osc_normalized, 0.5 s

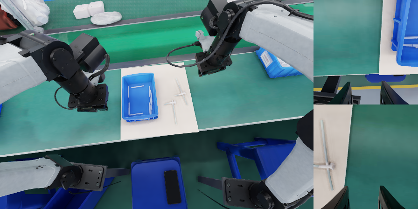R 389 -134 119, 14 6 -99, 34 -94 -1, 32. L 214 220 133, -2 1 -100, 19 -98 -1, 32. Camera 49 -4 556, 41 8 -91, 9 -100 -5

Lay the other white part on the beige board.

[-0.002, -0.001, 0.005, 0.000, 0.000, 0.002, 0.35, 0.000, 0.000, 0.000, 0.000, 0.000, 0.000, 0.34]
